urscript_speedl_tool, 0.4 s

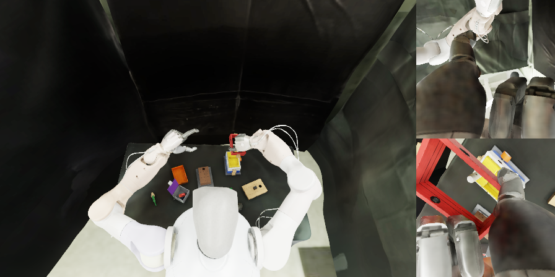R 179 1120 694, -4 82 57, 100 7 -3, 82, tips -59 -51 201, -58 -152 199, -22 -78 97, -3 -80 91, 16 -85 80. L -74 922 610, 87 36 34, 12 -82 56, 81, tips -56 52 198, -55 148 198, -25 78 97, -3 80 93, 15 86 83. Camera 1352, -1 83 56, 100 1 0

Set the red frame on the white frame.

speedl(in_tool([-0.202, -0.015, 0.176, -0.43, -0.20, -0.30]), a=5) # right
rq_move(151) # right
set_thumb([0.000, 0.000, 0.000]) # right
set_index([0.000, 0.000, 0.000]) # right
set_middle([0.000, 0.000, 0.000]) # right
set_ring([0.000, 0.000, 0.000]) # right
set_little([0.000, 0.000, 0.000]) # right
speedl(in_tool([0.000, 0.000, 0.000, 0.00, 0.00, 0.00]), a=5) # left
rq_move(39) # left
set_thumb([0.000, 0.000, 0.000]) # left
set_index([0.000, 0.000, 0.000]) # left
set_middle([0.000, 0.000, 0.000]) # left
set_ring([0.000, 0.000, 0.000]) # left
set_little([0.000, 0.000, 0.000]) # left
